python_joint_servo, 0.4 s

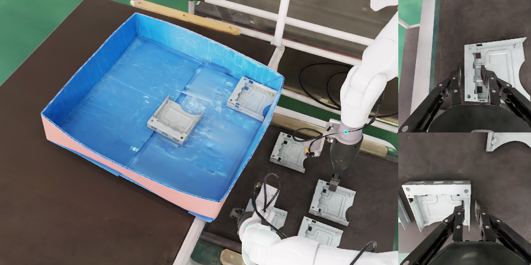R joints 118 -74 -108 81 -84 -73 153, 334 -120 69, -7 3 -100, 0 -100 -3, 20. L joints -99 66 71 -24 68 67 17, 537 87 80, 19 -57 -80, -97 0 -24, 39. Camera 431 698 1239, 24 -57 -79, -92 -39 0
right.servo_j([2.051, -1.300, -1.880, 1.414, -1.466, -1.276, 2.674])
right.gripper.move(0.020)
left.servo_j([-1.735, 1.147, 1.245, -0.411, 1.191, 1.176, 0.293])
left.gripper.move(0.039)

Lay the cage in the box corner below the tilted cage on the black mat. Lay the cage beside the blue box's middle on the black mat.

right.servo_j([2.051, -1.300, -1.880, 1.414, -1.466, -1.278, 2.674])
left.servo_j([-1.731, 1.144, 1.254, -0.417, 1.188, 1.170, 0.289])
